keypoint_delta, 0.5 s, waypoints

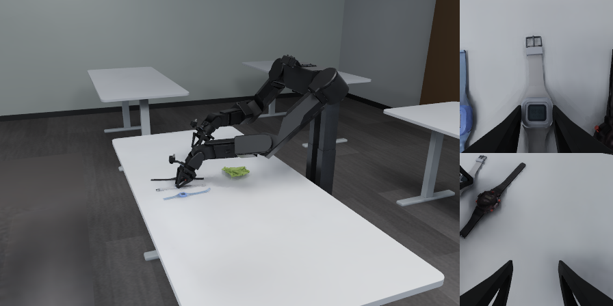R -172 698 2001, -54 75 -38, -57 0 82, 52. L -235 782 1730, -56 82 -15, -27 0 96, 35. Camera 801, 0 34 94, 100 0 0

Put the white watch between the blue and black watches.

R500500500503500496497500504 L500500501510501468491501535
